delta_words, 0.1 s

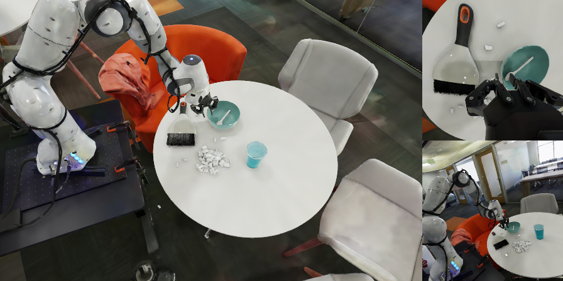R -4 972 821, 17 98 5, 94 -17 29, 36. Camera 1062, 1 83 56, 100 -2 0

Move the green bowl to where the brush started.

R right 6 down 13 away 5 cw 1 open 1
